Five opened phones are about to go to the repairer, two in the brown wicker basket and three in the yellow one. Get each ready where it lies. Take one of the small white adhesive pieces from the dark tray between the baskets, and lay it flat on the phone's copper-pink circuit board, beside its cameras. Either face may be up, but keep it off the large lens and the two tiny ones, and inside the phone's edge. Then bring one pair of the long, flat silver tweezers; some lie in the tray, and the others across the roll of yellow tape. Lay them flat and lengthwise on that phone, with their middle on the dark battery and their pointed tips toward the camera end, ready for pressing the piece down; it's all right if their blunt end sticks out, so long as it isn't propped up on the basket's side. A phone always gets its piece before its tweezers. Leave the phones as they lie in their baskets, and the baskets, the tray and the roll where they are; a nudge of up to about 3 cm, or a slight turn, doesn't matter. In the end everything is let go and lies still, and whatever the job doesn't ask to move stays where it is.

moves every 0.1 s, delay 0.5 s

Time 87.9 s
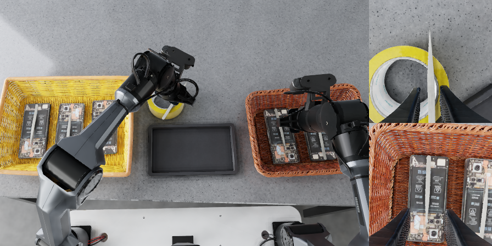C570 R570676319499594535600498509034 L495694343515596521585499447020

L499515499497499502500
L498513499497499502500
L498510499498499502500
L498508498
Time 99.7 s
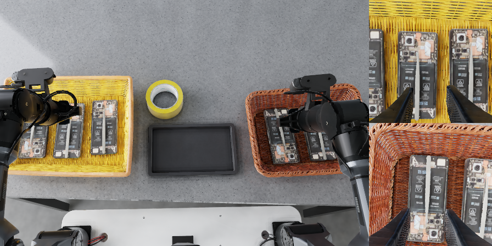C570 R570676319499594535600498509034 L424677322501595532600497505034

hold
hold
hold
hold
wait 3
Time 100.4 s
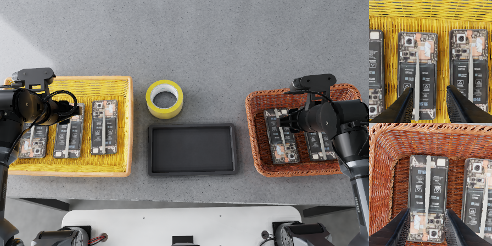C570 R570676319499594535600498509034 L424677323501595532600497505034

hold
hold
hold
hold
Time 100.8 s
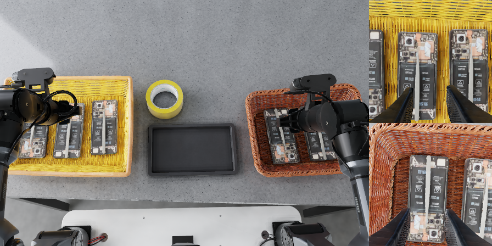C570 R570676319499594535600498509034 L424677323501595532600497505034

done
